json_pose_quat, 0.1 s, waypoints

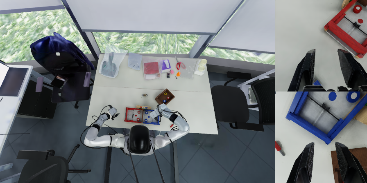R 227 -159 105, -8 3 -100, 84 54 -5, 33. L 221 202 91, 45 -54 -71, -76 -65 1, 37. Camera 70 26 1122, 32 0 -95, 5 -100 1
{"right": {"position": [0.227, -0.159, 0.105], "rotation": [0.041, -0.480, -0.876, 0.006], "gripper": 0.033}, "left": {"position": [0.221, 0.202, 0.091], "rotation": [0.163, 0.839, -0.387, 0.346], "gripper": 0.037}}

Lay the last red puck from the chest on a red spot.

{"right": {"position": [0.261, -0.189, 0.114], "rotation": [0.019, -0.494, -0.869, 0.009], "gripper": 0.032}, "left": {"rotation": [0.162, 0.838, -0.390, 0.345], "gripper": 0.038}}
